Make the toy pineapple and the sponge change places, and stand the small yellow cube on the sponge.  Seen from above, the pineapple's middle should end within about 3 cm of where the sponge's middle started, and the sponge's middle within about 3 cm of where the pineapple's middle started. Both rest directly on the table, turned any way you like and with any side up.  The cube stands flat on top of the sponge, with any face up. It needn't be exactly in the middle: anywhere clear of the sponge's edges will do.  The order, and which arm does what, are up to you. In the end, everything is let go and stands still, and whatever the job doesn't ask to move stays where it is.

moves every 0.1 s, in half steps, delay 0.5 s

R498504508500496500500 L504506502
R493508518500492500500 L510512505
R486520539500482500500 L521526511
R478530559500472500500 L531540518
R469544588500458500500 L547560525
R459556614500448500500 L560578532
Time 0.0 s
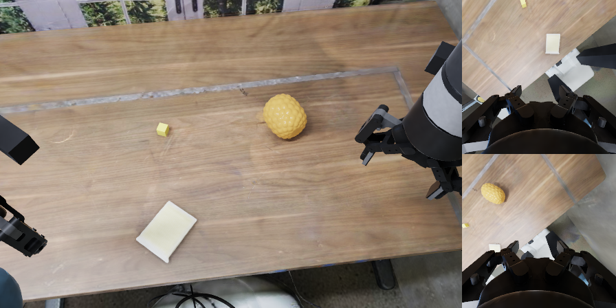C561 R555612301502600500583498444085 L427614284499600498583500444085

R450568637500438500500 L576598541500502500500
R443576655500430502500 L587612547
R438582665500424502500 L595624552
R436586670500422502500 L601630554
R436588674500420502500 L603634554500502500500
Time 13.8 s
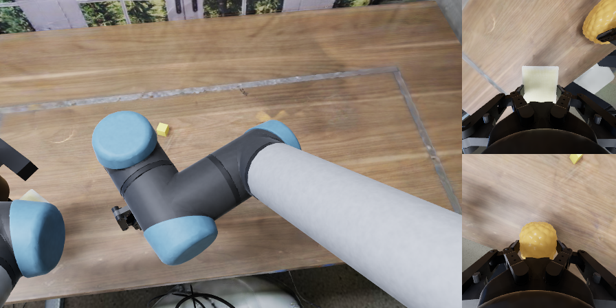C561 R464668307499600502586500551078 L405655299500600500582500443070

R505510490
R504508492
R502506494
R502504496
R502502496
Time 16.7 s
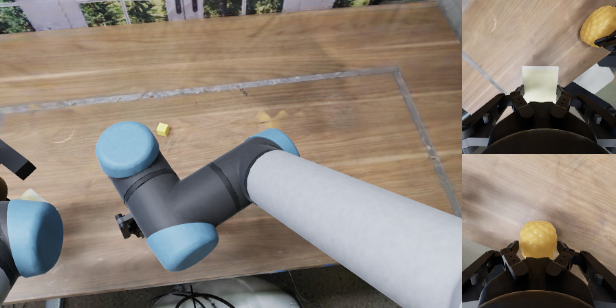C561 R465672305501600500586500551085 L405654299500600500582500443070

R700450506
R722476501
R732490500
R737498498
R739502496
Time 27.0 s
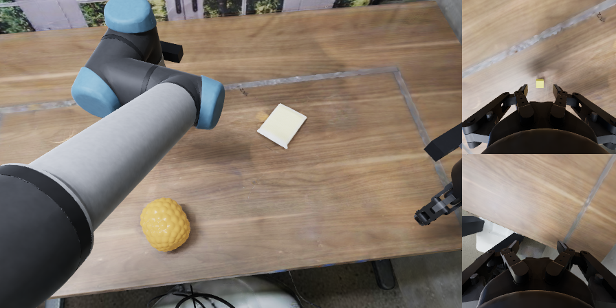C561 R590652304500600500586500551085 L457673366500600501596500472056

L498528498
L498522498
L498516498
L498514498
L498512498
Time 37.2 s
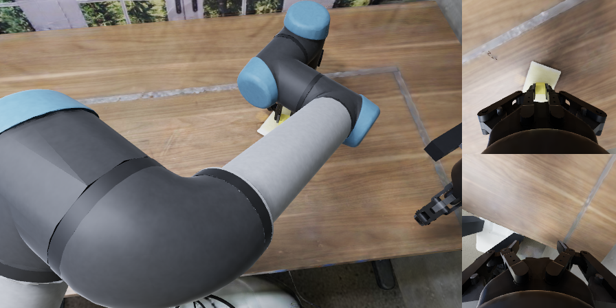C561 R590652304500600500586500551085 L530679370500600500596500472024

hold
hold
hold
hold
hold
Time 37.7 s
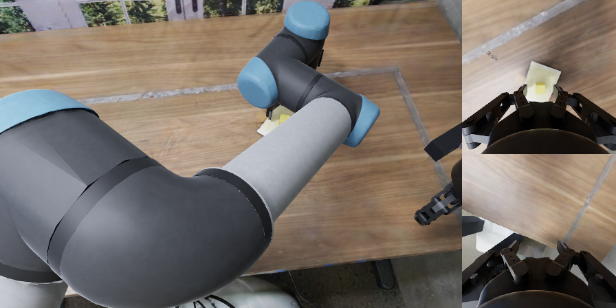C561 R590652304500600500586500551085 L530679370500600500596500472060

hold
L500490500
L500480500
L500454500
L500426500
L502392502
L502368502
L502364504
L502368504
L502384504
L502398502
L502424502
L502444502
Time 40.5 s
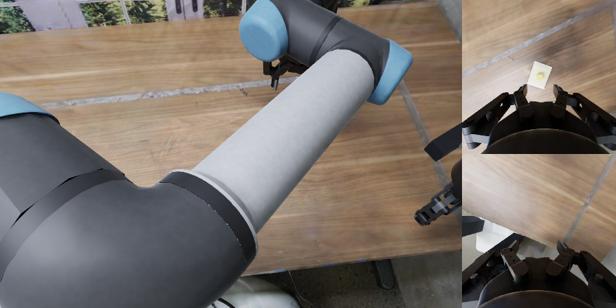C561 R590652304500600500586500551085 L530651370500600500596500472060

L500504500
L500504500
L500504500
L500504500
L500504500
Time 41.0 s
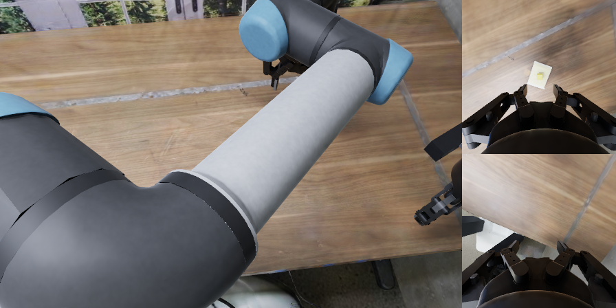C561 R590652304500600500586500551085 L530651370500600500596500472060

L500504500
L500504500
L500504500
hold
hold
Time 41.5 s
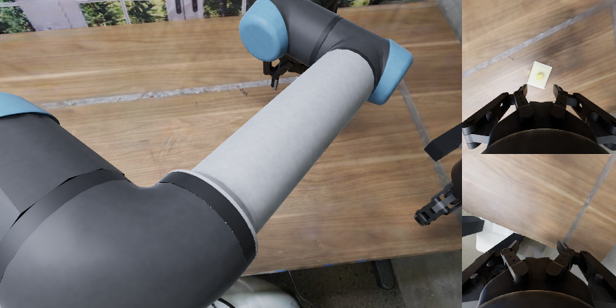C561 R590652304500600500586500551085 L530651370500600500596500472060

hold
hold
hold
hold
hold
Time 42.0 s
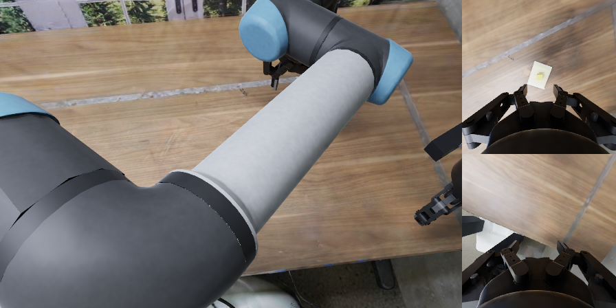C561 R590652304500600500586500551085 L530651370500600500596500472060

done
